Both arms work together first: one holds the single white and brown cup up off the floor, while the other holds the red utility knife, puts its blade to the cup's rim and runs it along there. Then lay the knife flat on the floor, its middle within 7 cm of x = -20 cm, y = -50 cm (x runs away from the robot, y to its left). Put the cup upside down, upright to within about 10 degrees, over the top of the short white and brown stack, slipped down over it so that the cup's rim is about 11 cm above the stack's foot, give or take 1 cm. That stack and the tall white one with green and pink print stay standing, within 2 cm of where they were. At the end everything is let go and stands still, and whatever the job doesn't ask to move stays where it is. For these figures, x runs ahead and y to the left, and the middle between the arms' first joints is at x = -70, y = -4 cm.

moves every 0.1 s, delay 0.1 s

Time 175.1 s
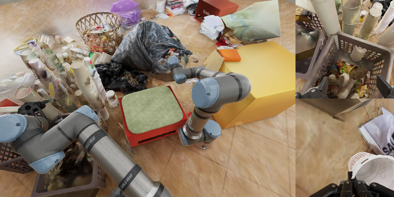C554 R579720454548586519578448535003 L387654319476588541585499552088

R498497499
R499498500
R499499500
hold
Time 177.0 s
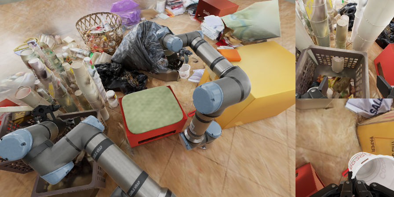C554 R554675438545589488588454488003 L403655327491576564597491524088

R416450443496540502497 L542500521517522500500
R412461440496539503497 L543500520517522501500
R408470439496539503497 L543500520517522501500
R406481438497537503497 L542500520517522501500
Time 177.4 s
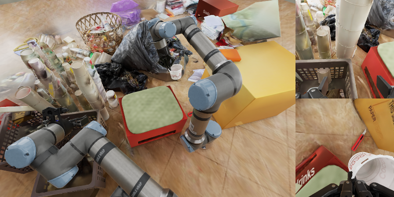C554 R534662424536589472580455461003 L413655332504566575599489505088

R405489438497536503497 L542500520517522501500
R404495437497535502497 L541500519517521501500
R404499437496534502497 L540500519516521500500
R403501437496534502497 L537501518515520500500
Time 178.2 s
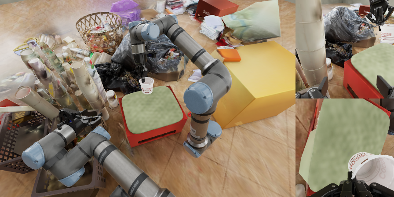C554 R488659394509588454547456424003 L431655341530546584595494469088

R406504440496533503497 L524500511509512500500
R414504445496530502497 L521500510508511500500
R421504450497527502497 L519501509507510500500
R434503457497523502497 L515501507506508500500
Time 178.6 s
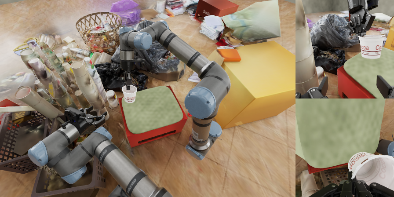C554 R466660380494587452526455415003 L437654344539539583591497459088

R444503464498519502497 L513501506505507500500
R457503472498515501497 L510501505504505500500
R468503479498511501497 L508501504503504500500
R479503487499507500497 L505501503502503500500
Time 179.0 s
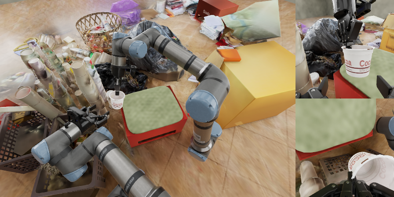C554 R453660372485587452513454412003 L440654346544536583589499454088

R487503492499504500497 L504501501
R493502496 L502500501
R496502498
R498502500
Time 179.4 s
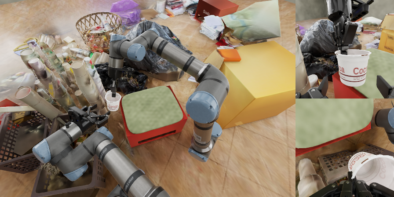C554 R448660369482586453508453412003 L441654346545534582588500452088

R499502500
R499502500
R499502500
R499502500
R499502500
R499502500
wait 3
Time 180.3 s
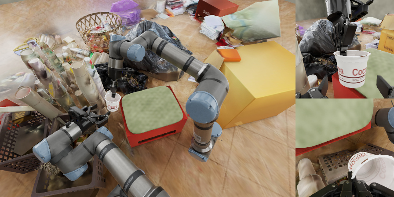C554 R448661368482586452508453412003 L441655346546534582587499451088

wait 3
L506503506
L512506513
L518511523
L522515531
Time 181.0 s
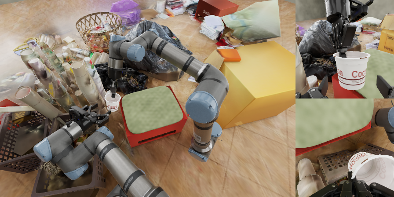C554 R448661368482586452508453412003 L442655348546534582587500451088

L523516534
L522516534
L518514529
L515511523
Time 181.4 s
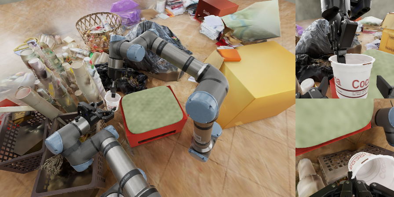C554 R448661368482586452508453412003 L447658355546534582587500451088

L510508515
L506505509
L503504504
L502503502
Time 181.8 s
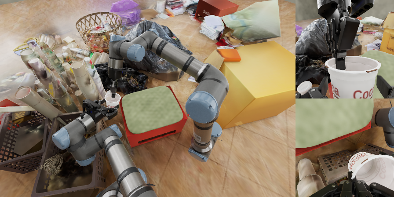C554 R448661368482586452508453412003 L450660360546534582587500451088

L501502501
L500502500
hold
hold
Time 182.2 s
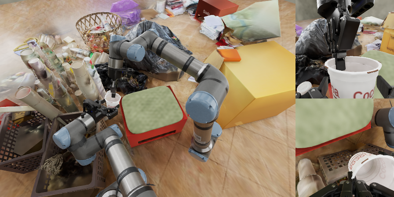C554 R448661368482586452508453412003 L450660360546534582587500451088

hold
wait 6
L501500500500500501460
L501499501500500501460
L501499501500500501460
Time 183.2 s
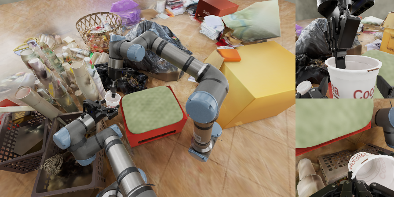C554 R448661368482586452508453412003 L450661360546534582587500451087

L501499500
L501499500500500500460
L501499500501500500460
L501499500501500500460
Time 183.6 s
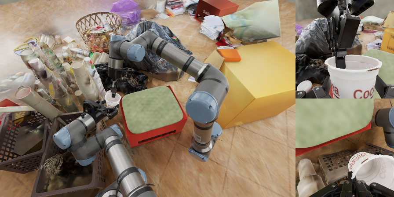C554 R448661369482586452508453412003 L450661360545535582587500452079

hold
hold
hold
hold
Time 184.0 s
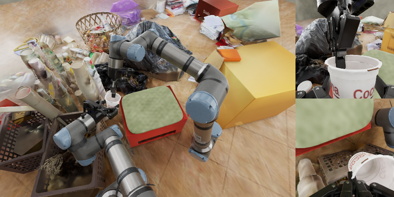C554 R448661369482586452508453412003 L450661360545534582588500452079

hold
hold
R500500500500500500540
R500500500500500500540
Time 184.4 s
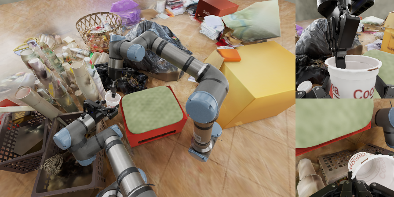C554 R448661369482586452508453412003 L450661360545534582588500452079

R502491506500500500540
R504481511500500500540
R510468519500500500533
R514459526500500499517
